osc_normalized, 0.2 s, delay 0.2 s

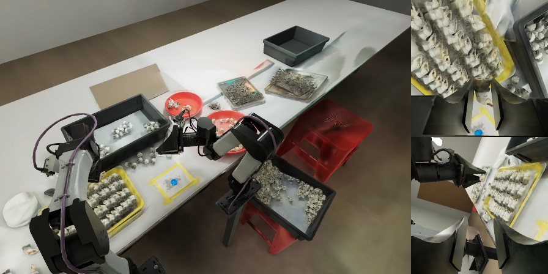R 280 -70 185, 57 82 4, 37 -21 -90, 39. L 357 180 158, 44 34 -83, 83 -52 22, 25. Camera -211 120 837, 50 -42 -76, -65 -76 0

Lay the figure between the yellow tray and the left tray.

[-0.022, -0.025, 0.017, 0.002, -0.006, 0.001, 0.08, -0.037, 0.098, 0.008, 0.010, 0.005, -0.063, 1.00]
